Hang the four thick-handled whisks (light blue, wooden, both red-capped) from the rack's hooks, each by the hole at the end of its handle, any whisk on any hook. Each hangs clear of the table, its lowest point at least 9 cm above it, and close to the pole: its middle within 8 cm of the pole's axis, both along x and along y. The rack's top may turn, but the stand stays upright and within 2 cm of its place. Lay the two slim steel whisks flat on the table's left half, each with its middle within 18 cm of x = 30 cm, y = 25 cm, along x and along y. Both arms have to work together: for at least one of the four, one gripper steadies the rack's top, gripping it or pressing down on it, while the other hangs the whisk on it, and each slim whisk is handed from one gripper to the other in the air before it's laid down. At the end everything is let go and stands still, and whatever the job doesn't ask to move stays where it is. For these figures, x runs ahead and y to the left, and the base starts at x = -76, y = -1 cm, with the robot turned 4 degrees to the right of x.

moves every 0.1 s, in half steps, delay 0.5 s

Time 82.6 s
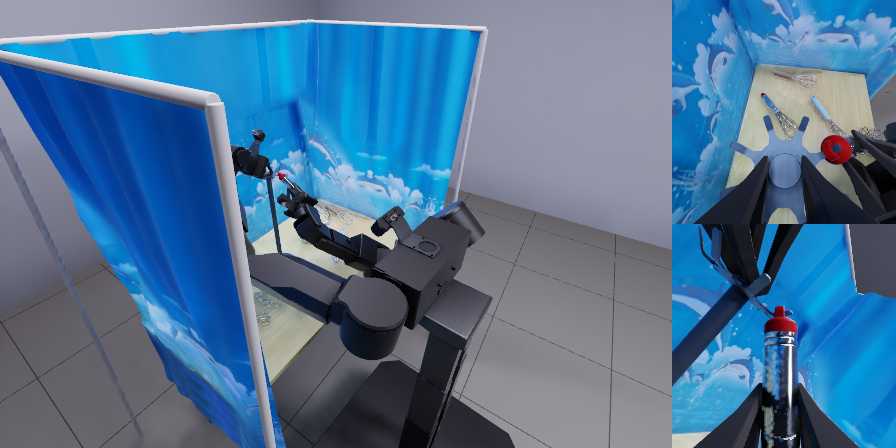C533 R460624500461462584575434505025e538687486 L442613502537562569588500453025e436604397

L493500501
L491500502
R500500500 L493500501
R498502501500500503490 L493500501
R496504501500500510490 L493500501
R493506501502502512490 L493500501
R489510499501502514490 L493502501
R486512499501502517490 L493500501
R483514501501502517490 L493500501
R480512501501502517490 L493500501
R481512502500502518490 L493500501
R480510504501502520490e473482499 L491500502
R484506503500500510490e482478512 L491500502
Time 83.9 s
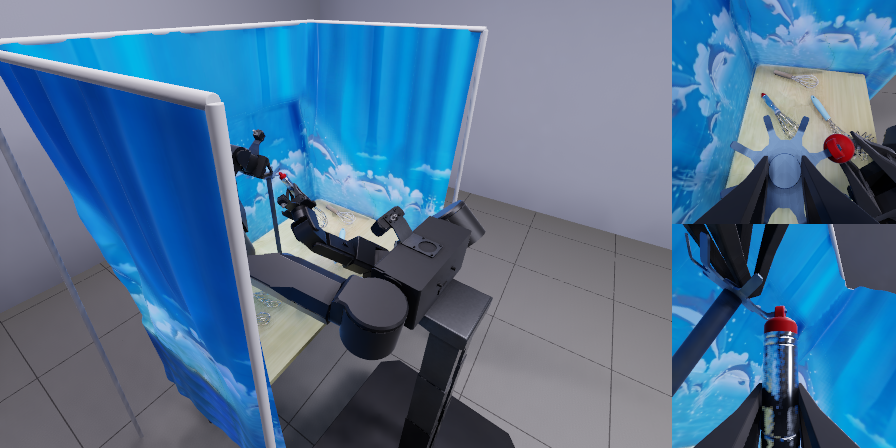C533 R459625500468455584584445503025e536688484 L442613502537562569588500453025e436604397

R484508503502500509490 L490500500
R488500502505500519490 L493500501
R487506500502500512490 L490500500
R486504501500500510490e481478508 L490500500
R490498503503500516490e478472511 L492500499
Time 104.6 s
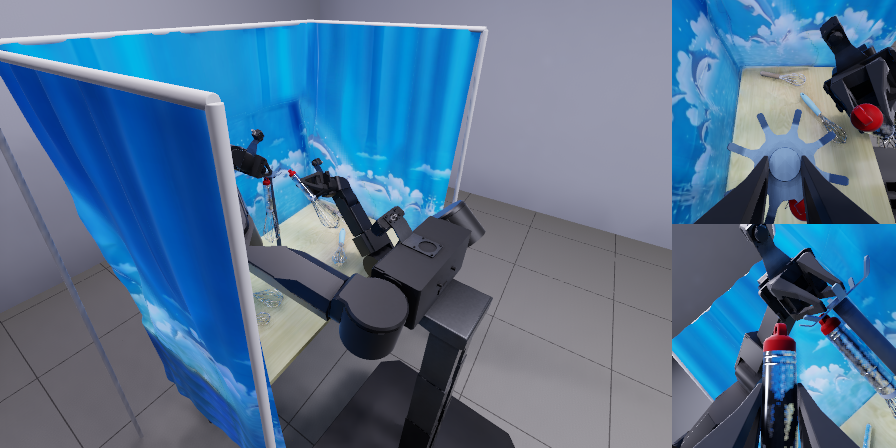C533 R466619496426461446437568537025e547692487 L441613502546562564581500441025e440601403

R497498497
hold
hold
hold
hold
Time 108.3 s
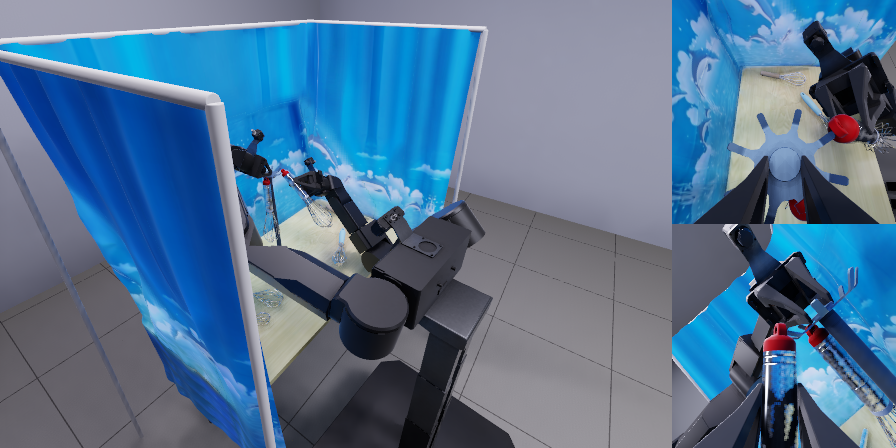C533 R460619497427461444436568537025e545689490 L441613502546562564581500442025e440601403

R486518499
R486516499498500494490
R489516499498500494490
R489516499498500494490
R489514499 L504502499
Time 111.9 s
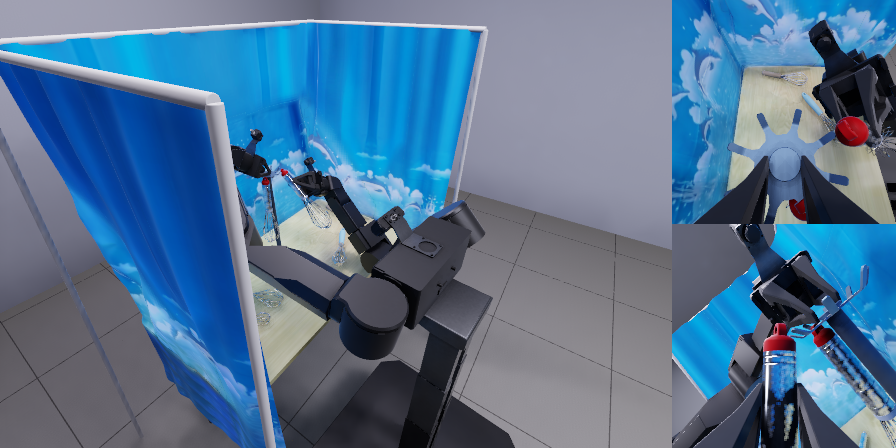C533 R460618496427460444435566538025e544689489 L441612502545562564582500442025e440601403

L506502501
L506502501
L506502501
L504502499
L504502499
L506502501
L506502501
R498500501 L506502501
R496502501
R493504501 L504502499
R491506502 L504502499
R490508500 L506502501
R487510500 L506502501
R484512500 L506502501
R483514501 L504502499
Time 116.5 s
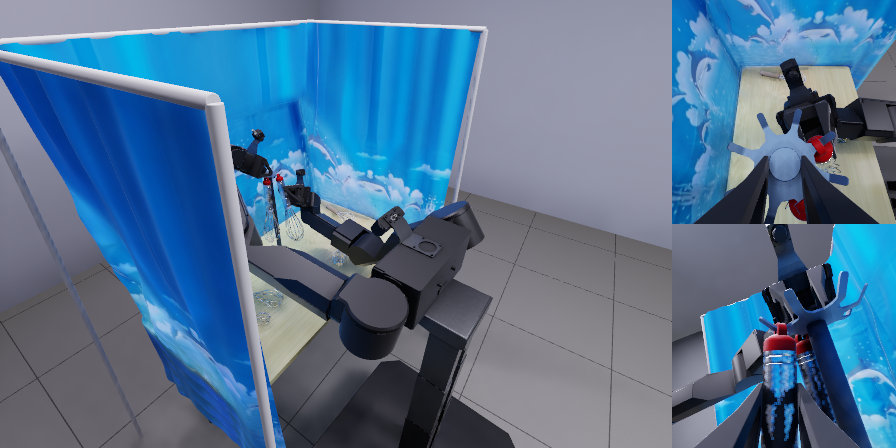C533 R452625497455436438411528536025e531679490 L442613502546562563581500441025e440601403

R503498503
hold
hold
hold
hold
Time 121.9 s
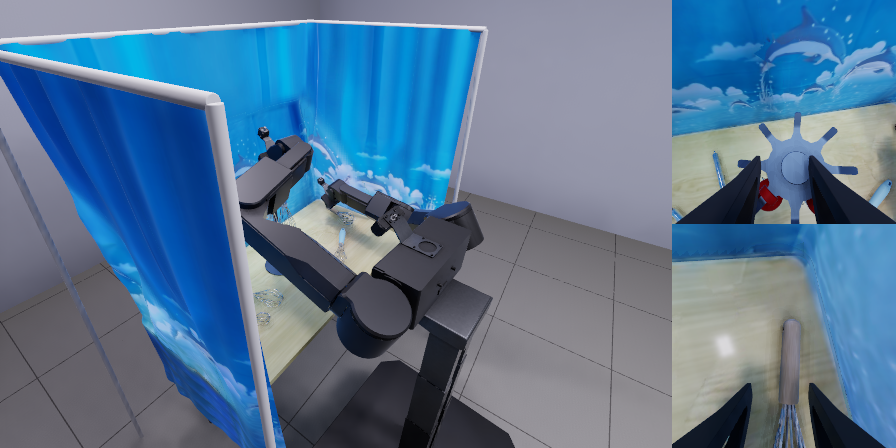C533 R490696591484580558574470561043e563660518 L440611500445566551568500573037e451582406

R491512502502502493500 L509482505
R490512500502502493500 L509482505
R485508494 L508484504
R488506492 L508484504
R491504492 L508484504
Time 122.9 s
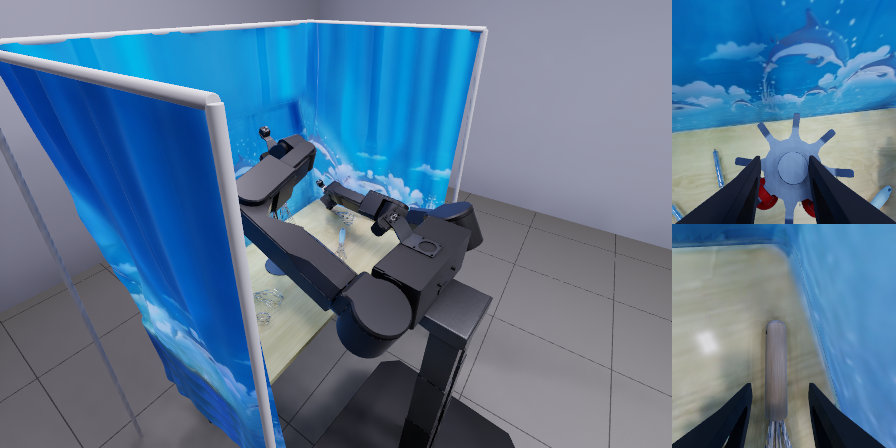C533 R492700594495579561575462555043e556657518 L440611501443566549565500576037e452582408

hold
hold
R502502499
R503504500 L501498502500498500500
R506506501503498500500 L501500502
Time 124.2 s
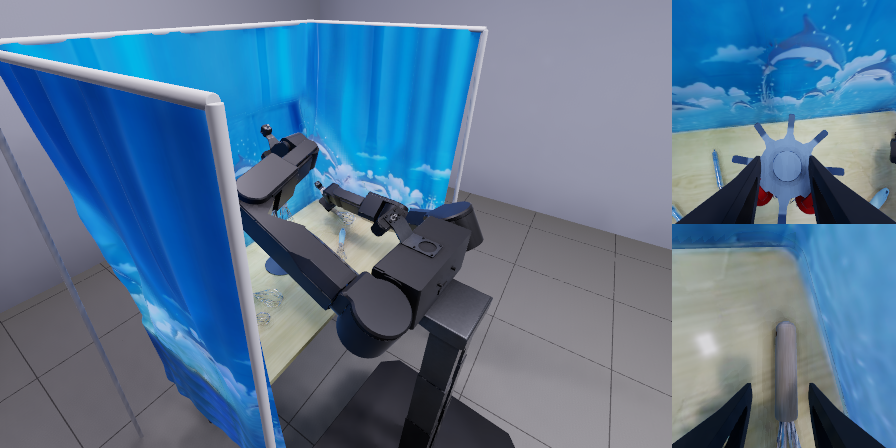C533 R490701593493578563574461556043e556658517 L441609501442565549564500577037e454581409

R517524504 L500502500500494500500
R517524504
R517522504 L503502503
R515524503 L498504501
R515524503 L498506501500496500500
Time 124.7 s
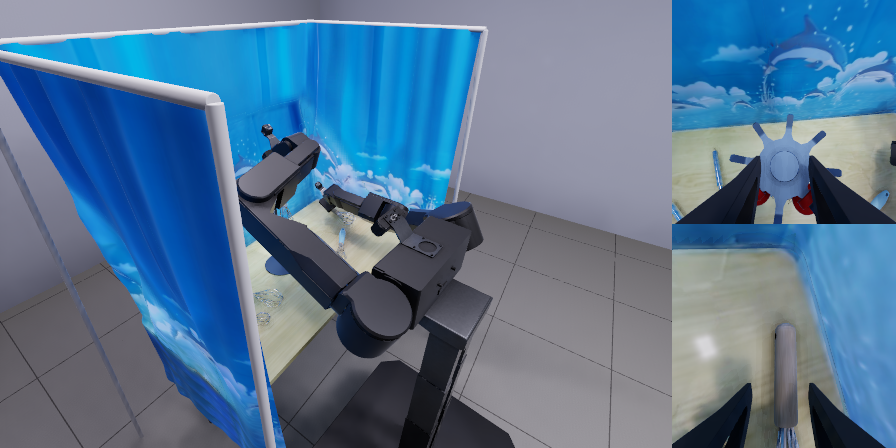C533 R490702594493577564574461555043e556659517 L441610501441565548563500578037e455580410

R515522503 L501510502
R514520501 L501514502
R511516501 L500518500
R510514500 L500520500
R510512500 L502524499
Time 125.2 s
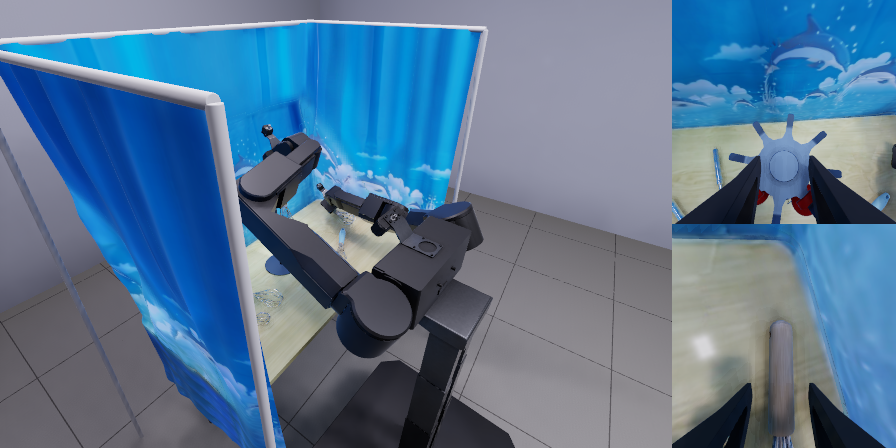C533 R492704595494577564574460555043e556659517 L441610501439565547561500579037e455580411

R509512498 L500528500
R509512498 L500528500
R507510499 L503528500
R504504502 L504526499
L504524499
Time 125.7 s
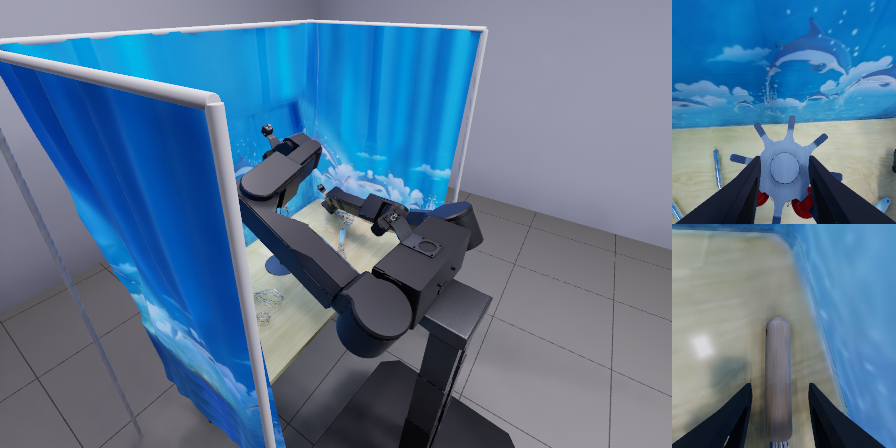C533 R493705596494577564574460555043e556659517 L441610502438564546560500580037e456581412

L504522499
L503520500
L503516500
L503516500
L502516499
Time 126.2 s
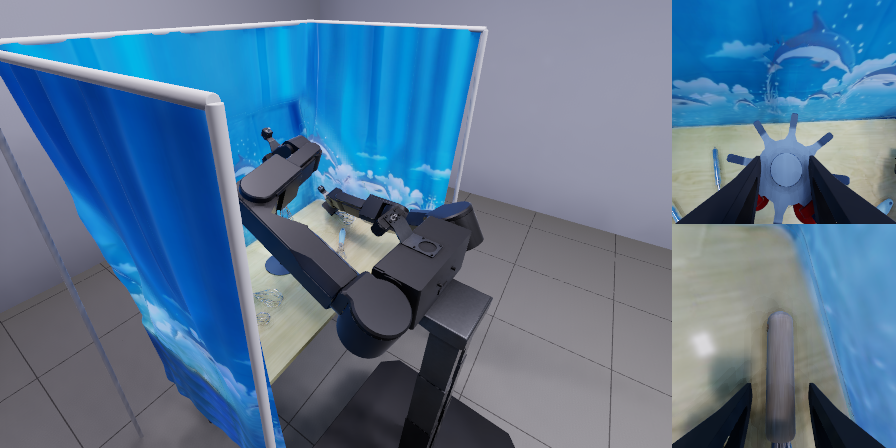C533 R493707595495578563574460555043e556660517 L441612502438564546559500581037e455582412

L502516499
L504514499
L504514499
R500500500 L500500500500500500500
R500500500 L500500500
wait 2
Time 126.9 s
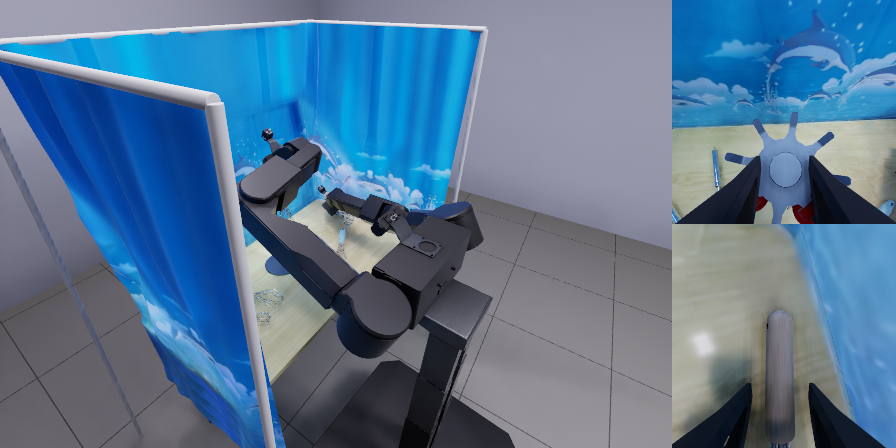C533 R493708595495578563574461555043e556660517 L441613502438563546559500580037e455583412

R500500500500500500460 L500502500500500500483
R500500500500500500460 L500502500500500500483
R500500500500500500472 L502502499499500498490
R500500500500500500480 L500500500499500498495
R500500500500500500480 L500500500499500498495
R500498500500500500480 L499500498499498498495
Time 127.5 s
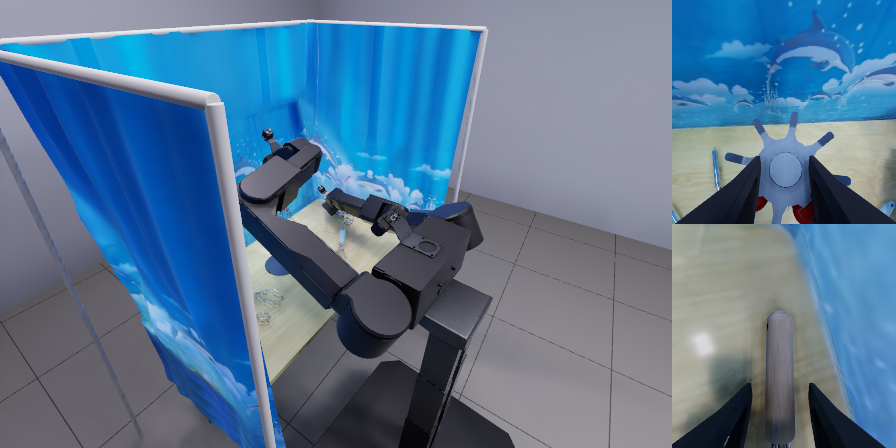C533 R493708595495578563574461555029e556660517 L441613502437563546559500581030e455583412

L499500498499498498505
hold
hold
hold
hold
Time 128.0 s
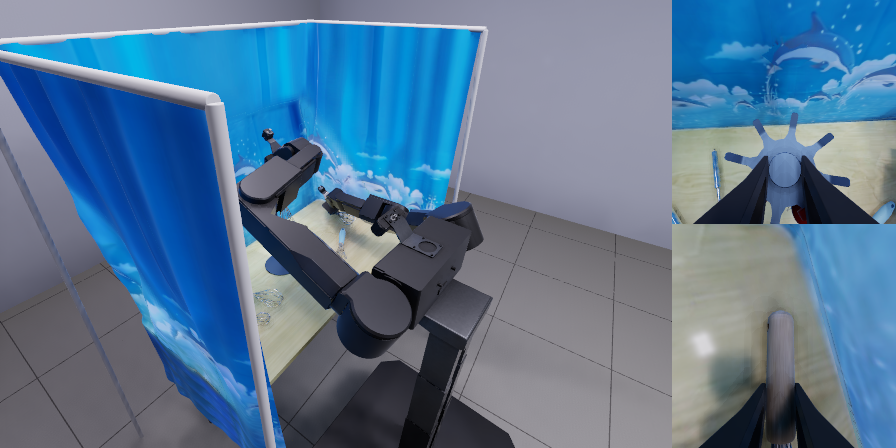C533 R493708595495578563574461555021e557659517 L441613502437562547560500580025e454583412

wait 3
R500490500 L497500497499502498500
R500482500 L499500498499506498500
R493462495503498503490 L500500500499516498500
R492444496504494505490 L500502500502522499500
R487430490510488510490 L499504498502526499500
R483428483514484514490 L500504500499530498500
R471434464518476519490 L499502498499530498500
R467438457519474520490 L500500497502528499500
R479458471514482514490 L497500497502516499500
R480456472513482516490 L497502497499516498500
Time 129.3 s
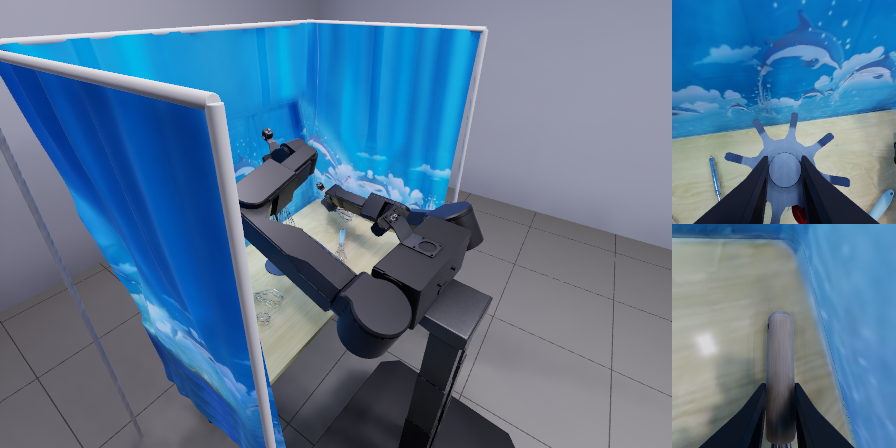C533 R491699593490576564572461557021e560660518 L441613502445562555571500571025e450585407

R475448466516478520490 L499500498499524498500
R487462475513484513490 L491502495500516497500
R483462470513482513490 L493502495502516499500
R475450463517476517490 L499500498500524500500
R487462472513484513490 L491502495500516497500
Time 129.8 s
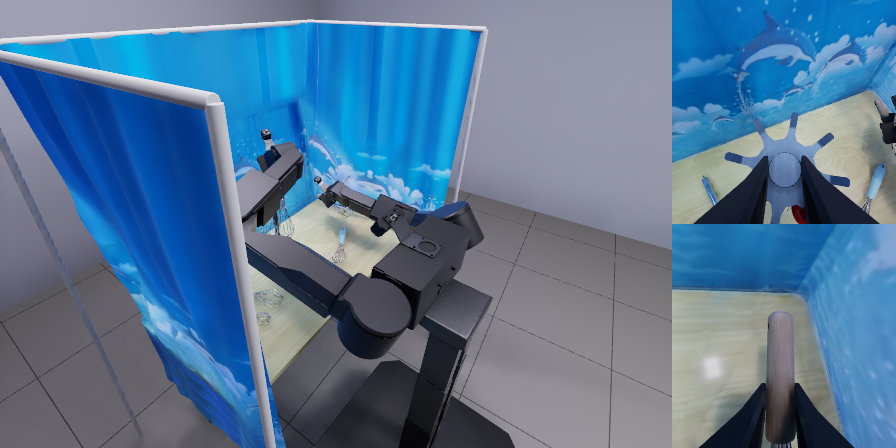C533 R484687585469566569567464565021e569663518 L442613503458563566585501553025e443589399

R487460474513484516490 L492500496500516497500e483520483
R478450466516478520490 L494500499499524498500
R490462475512484511490 L489506496499514496500
R486460473513484513490 L486500496500512497500
R479450468518478519490e513512494 L494500499500524500500
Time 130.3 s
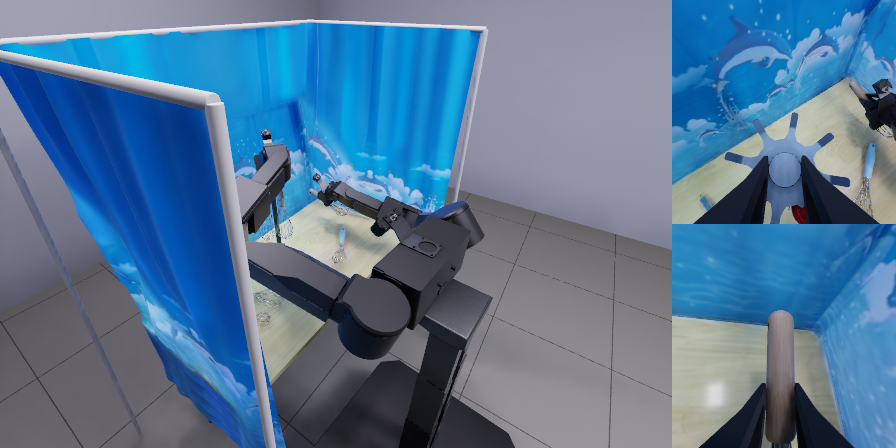C533 R478678577450552569559463571021e574665518 L441613502472562573593500536025e439592394

R489464473511484514490 L485502497500514497500
R489464473511486514490 L482502497499512496500
R475452463517478517490 L489502499499522498500
R484462471512484511490 L482502497499512498500
R488462476512486511490 L480502498499512498500
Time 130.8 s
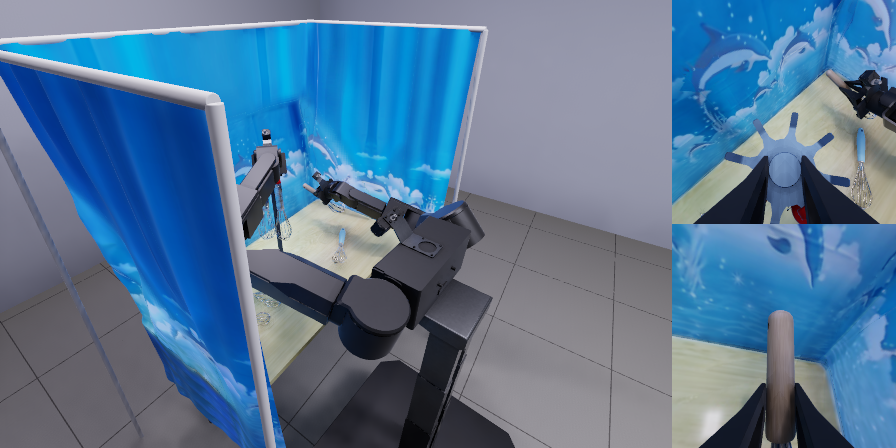C533 R471667570431535563551462577021e577666517 L444612502488562577599502514025e436595390

R480450470518480519490 L487500497499522498500
R488460476513486513490 L480502498499512496500
R487460475513486513490 L477502498500512497500
R478448466520478518490 L486502499500522500500
R487462477514484511490 L479502499499510498500e498516507
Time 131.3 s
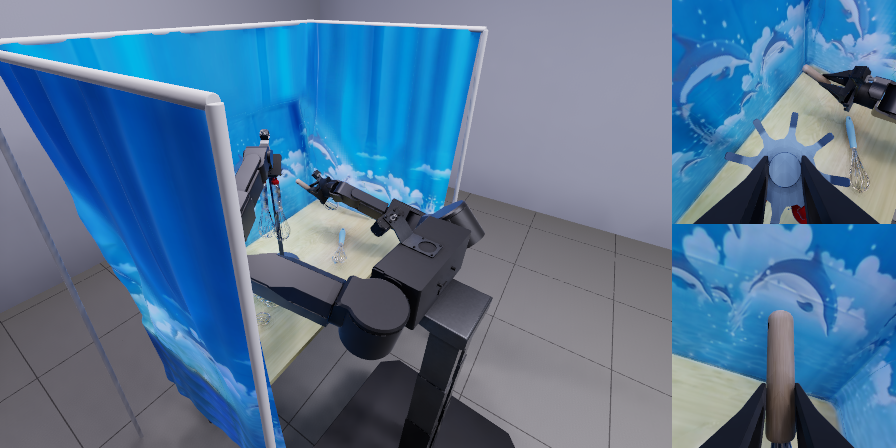C533 R467660563420522556545460580021e579667517 L444612502500562578600501499025e435597389

R485462476512486511490 L477502501497510497500e499516511
R476442468517478517490 L491502502499524498500
R482454478514486511490 L484502505499512498500
R479458478514486511490 L479504506500510497500
R471460464517478517490 L488502502499522498500
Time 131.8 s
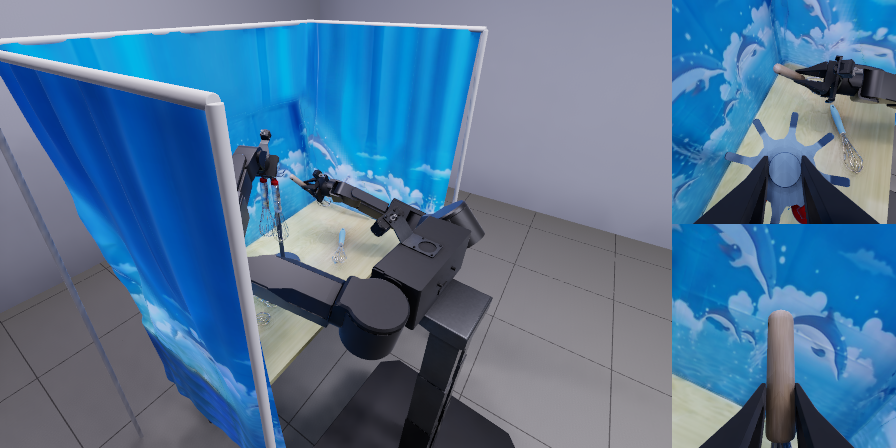C533 R462651554409504542536456582021e579667517 L443612501516562577598500480025e434599389

R479468478512486511490 L484502505497510497500
R475464476512486511490 L479504509499506498500
R468456461518478516490 L487502503500516500500
R473466473512486511490 L480502504499506498500
R473464473512484511490 L479502507499500498500
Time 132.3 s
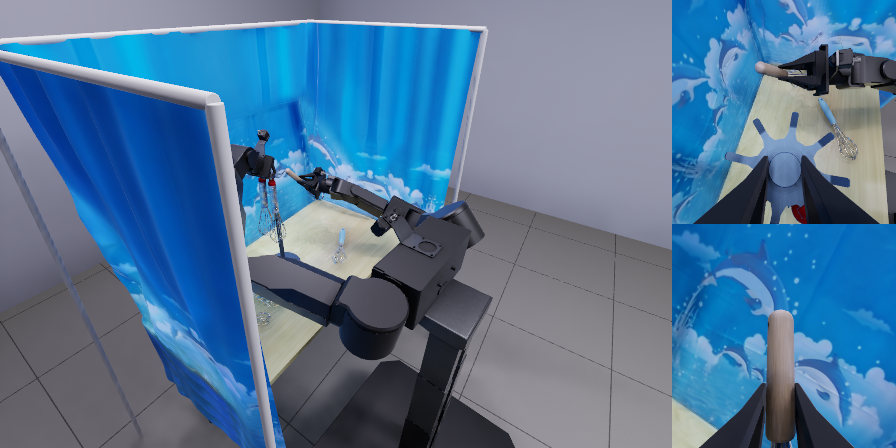C533 R458641548404488527529450581021e577665518 L444612501530563572592502461025e435601392

R471460464516478516490 L487502500499504498500
R474466478512486511490 L483502501
R475466476510486510490 L484502503
R476472473513484510490 L486502501
R471466474512486511490e460486499 L486502501
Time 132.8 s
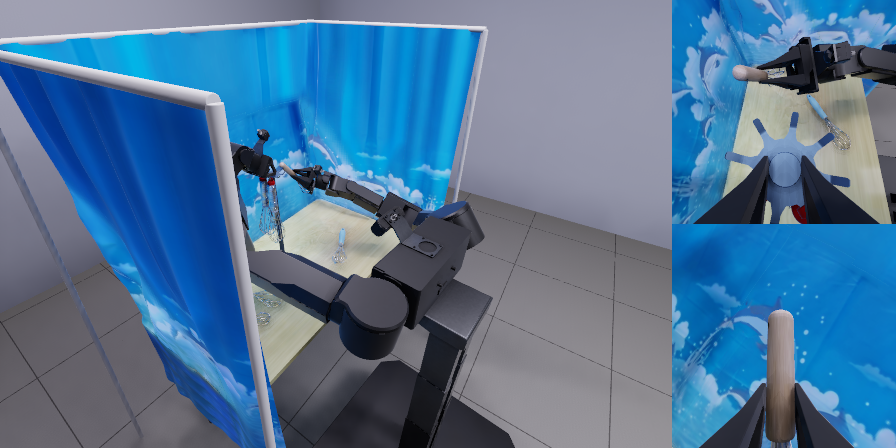C533 R453631540404472507523443579021e572662519 L445613502539563567586501448025e437601398

R480478482506492508490 L487502500
R485482489505494506490 L490502500
R491480492506492508490 L493502501
R488474492506492508490 L496502501
R485478489507494505490 L496502501
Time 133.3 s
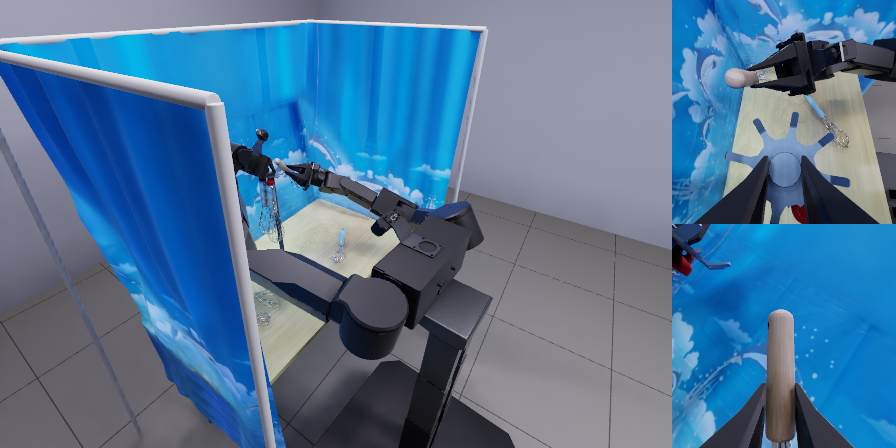C533 R449623534408463491518437576021e567658520 L444613502541563566585501447025e438601399

R485486489505496503490
R488492492
R488492489504496502490
R489488486505494503490
R488486489505494503490
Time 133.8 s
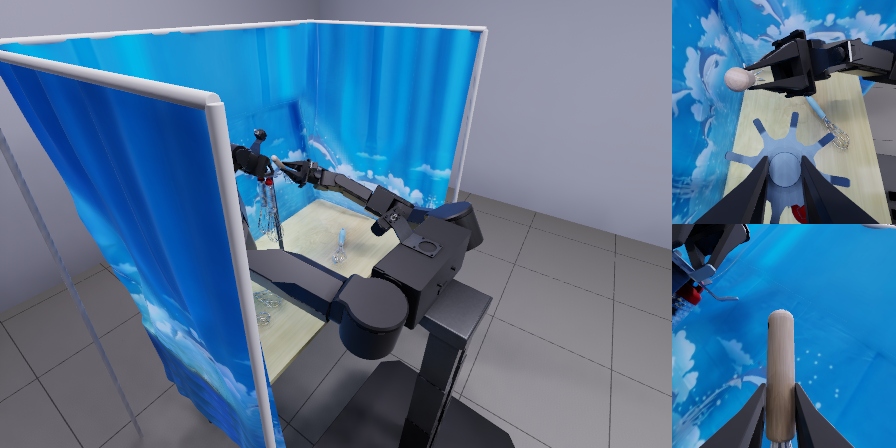C533 R446618530411457482517434574021e562656520 L443612502541562567585500448025e438601399

R491490492
R492496496
R493498498
R495498497
R493498495
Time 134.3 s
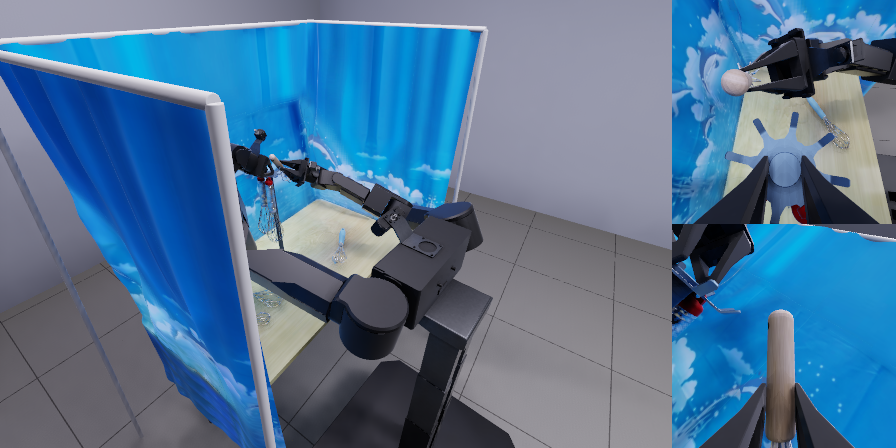C533 R445616528414455477515433572021e560655520 L443612502541562567585500448025e438601399

R495498494
R496496495
R497496497
hold
hold
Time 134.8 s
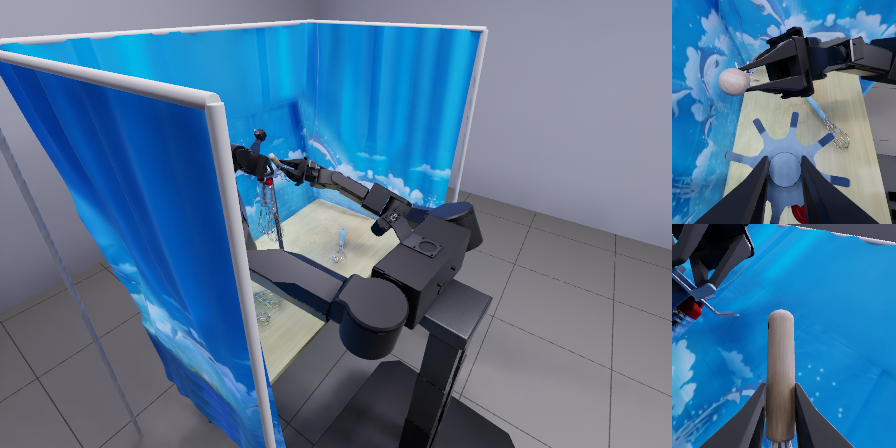C533 R444616528413456477515433572021e559654520 L443612502541562567585500448025e438601399

hold
hold
hold
R502502499
R502502496
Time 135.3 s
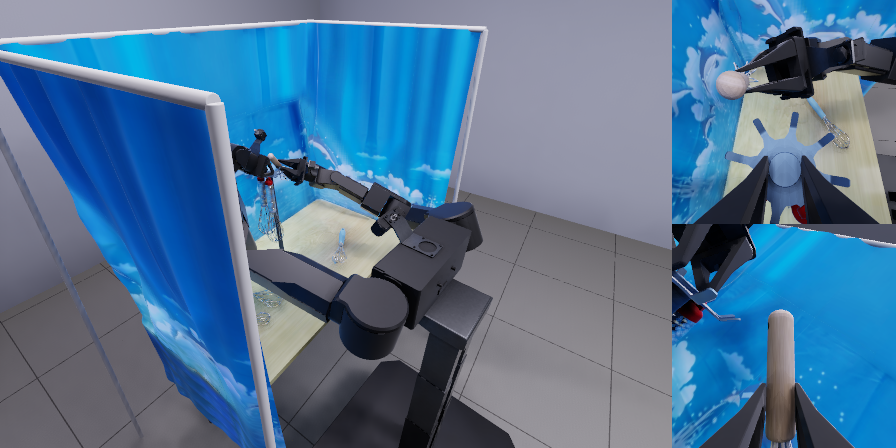C533 R444616527414456476515432572021e559654520 L443612502541562567585500448025e438601399

R504504489501502502490
R506506485501504502490
R507502484
R507508486
R506510492
R507510489
R507512489
R506512492
R505510493
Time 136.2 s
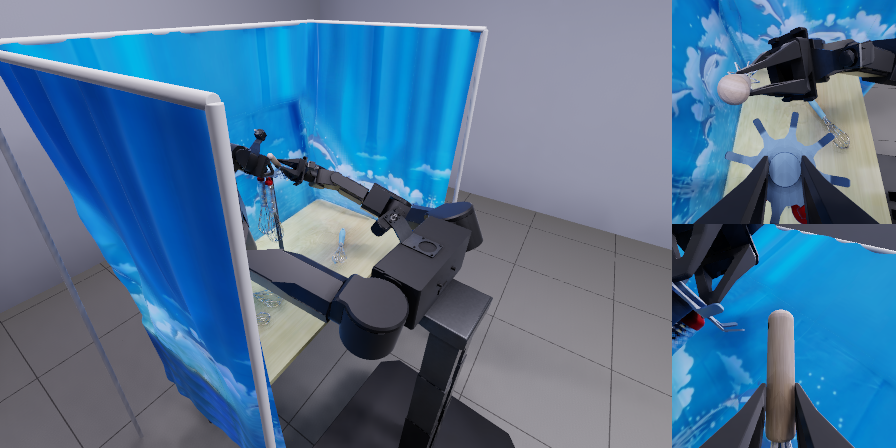C533 R444615525414455477517431571021e559655520 L443612502541562567585500448025e438601399

R506506498
R504506499
R504506499
R504506499
R504504499
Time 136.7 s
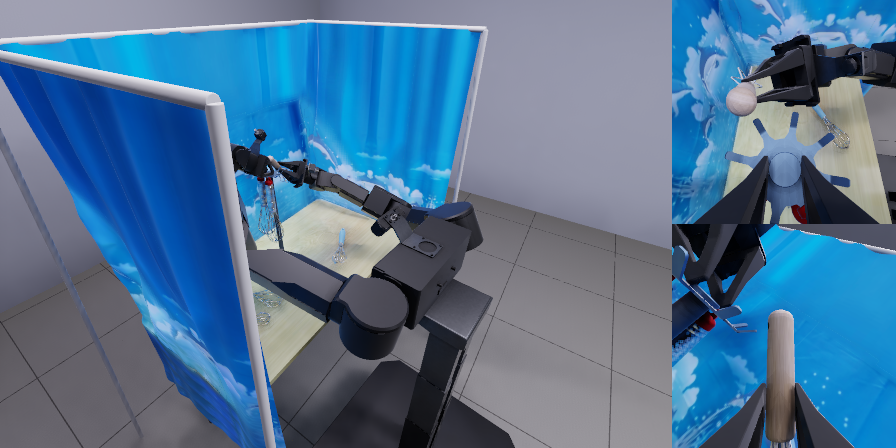C533 R444616523414455477517431571021e559656519 L443612502541562567585500448025e438601399

R504504499
hold
hold
hold
hold
R503500503
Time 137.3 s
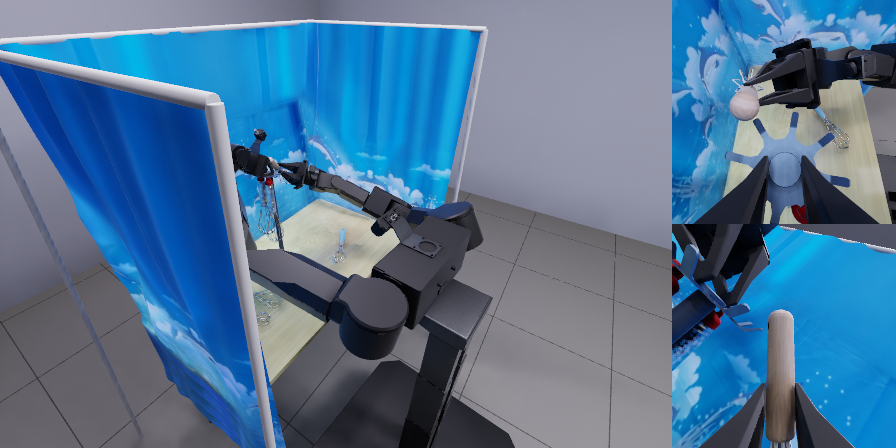C533 R444617523414455477516431571021e560657519 L443612502541562567585500448025e438601399

R504504505
R501504504
hold
R501502502
R500504500
R500506497
R501506494
R502502496
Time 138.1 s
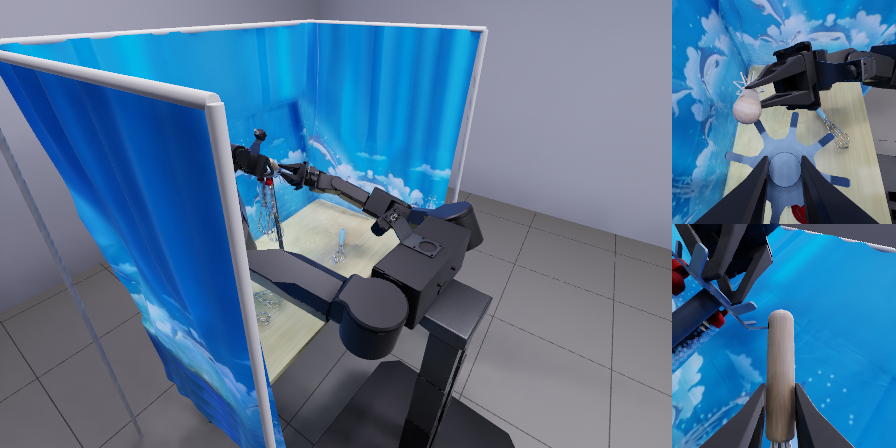C533 R444618523414455477516432571021e560657519 L443612502541562567585500448025e438601399

hold
hold
hold
hold
hold
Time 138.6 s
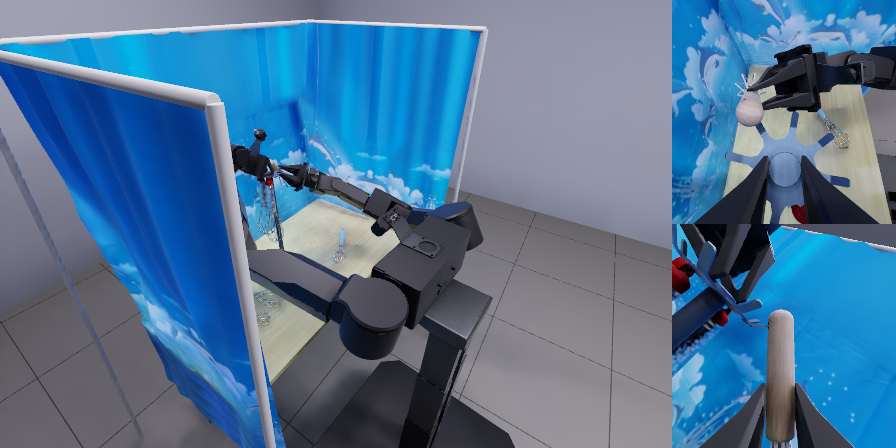C533 R444619522414455477516432571021e560658519 L443612502541562567585500448025e438601399

hold
R500500500
R502502499
R500504497
R501508494
R499508493
R501510492
R501508492
R500510490
R500508490
R501508492
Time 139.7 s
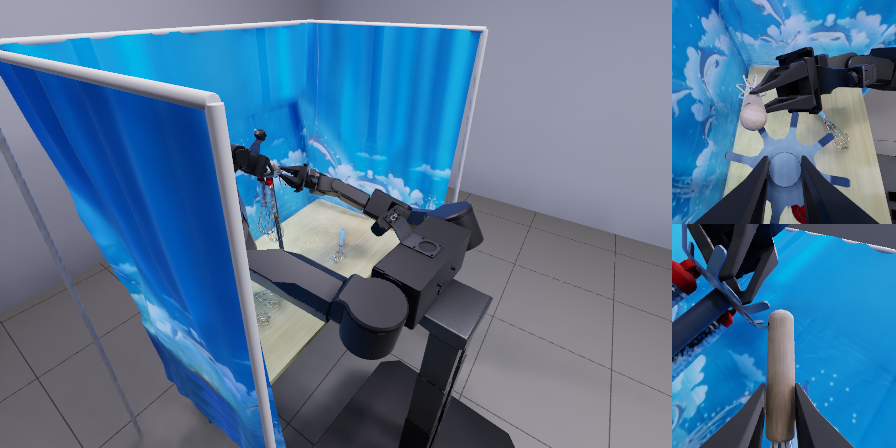C533 R444620521414455477517431571021e560659518 L443612502541562567585500448025e438601399

R501506494
R499504496
hold
hold
R499504498497500500490
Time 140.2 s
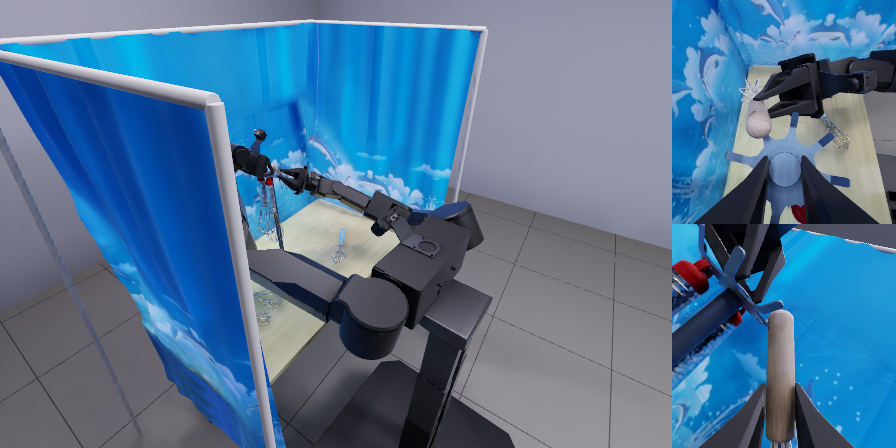C533 R445622520414455477517431571021e561660518 L443612502541562567585500448025e438601399

R497504497494500499490
R499504493490498500490
R498506491484496503490
R497506490481496505490
R495506488478496505490
R495506488475496505490
R497504487477496506490
R497504487477496506490
